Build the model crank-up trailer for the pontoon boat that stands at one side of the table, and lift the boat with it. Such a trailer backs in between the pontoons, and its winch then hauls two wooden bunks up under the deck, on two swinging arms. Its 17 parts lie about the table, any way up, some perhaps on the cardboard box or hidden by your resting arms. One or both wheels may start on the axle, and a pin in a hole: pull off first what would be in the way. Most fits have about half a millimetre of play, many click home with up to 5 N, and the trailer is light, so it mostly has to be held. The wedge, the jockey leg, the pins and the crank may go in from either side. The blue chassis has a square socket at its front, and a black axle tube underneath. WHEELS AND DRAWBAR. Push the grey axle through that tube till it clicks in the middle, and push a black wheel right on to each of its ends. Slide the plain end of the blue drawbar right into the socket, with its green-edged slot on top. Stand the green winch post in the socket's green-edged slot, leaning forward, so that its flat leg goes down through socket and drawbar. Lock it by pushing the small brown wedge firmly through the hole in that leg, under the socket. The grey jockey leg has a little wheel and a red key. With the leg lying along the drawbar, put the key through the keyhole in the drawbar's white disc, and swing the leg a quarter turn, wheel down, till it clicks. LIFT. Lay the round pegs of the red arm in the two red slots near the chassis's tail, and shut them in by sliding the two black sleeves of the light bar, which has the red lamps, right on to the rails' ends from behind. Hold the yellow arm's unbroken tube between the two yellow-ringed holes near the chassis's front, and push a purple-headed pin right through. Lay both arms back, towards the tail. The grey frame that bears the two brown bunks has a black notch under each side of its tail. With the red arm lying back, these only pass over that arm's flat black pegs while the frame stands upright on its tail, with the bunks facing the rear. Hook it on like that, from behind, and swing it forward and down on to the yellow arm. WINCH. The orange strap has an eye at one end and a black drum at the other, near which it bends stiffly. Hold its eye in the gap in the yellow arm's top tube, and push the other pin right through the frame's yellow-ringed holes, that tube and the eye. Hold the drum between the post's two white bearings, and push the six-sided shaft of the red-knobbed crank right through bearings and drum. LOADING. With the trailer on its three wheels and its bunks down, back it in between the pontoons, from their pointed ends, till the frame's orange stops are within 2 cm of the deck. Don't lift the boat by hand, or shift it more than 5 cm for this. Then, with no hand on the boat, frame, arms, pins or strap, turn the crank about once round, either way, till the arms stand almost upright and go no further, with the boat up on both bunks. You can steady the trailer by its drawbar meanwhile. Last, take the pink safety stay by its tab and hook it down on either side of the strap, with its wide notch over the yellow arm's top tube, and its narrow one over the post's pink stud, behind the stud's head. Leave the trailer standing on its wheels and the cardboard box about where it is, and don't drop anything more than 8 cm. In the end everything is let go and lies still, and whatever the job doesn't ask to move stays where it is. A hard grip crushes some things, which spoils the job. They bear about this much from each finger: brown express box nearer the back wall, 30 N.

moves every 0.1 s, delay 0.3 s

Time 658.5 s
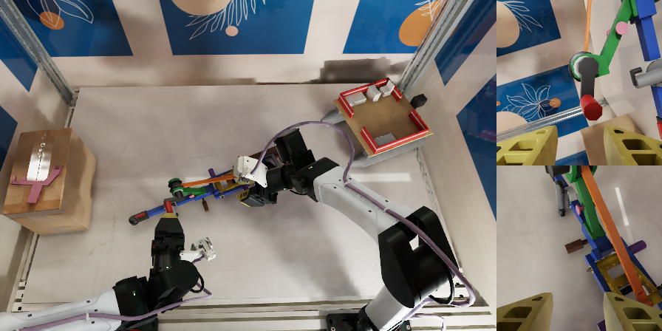C562 R494694336421560507508499600034 L453687316488520597480595478031

R541493514509533504500 L482502497484498495500
R543494513508533504500 L482504497484498495510
R545495512508534505500 L482504496483499494510
R546496511507534505500 L481506497481499492506
R547495510507534504500 L481506498479500490500
